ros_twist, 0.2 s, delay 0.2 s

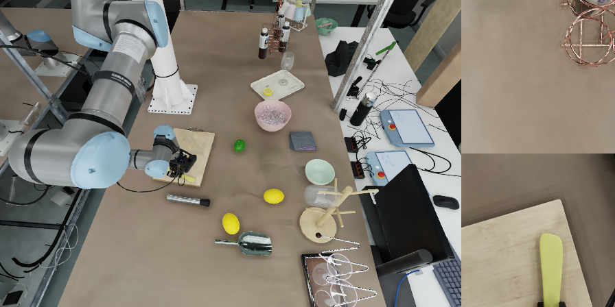R 147 -556 29, 0 0 -100, -38 -92 0, 18. L 449 804 212, -7 3 -100, 12 -99 -4, 88. Camera 442 -1123 1026, -5 58 -82, 100 7 -1

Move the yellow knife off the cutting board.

right_twist: {linear: {x: 0.058, y: -0.007, z: 0.146}, angular: {x: 0.00, y: 0.03, z: -0.12}}
right_gripper: {position: 0.000}
left_twist: {linear: {x: 0.000, y: 0.000, z: 0.000}, angular: {x: 0.00, y: 0.00, z: 0.00}}
left_gripper: {position: 0.088}
